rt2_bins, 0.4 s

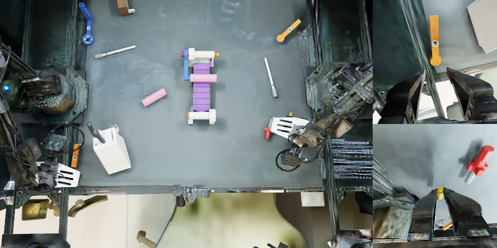R -104 -304 40, 33 -10 -94, 24 97 -2, 9. L -261 407 66, 13 -4 -99, -19 -98 1, 39. Camera -291 28 1039, 18 1 -98, -1 -100 -1

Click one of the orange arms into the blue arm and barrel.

0 125 153 159 128 127 158 255 132 127 119 128 127 128 96
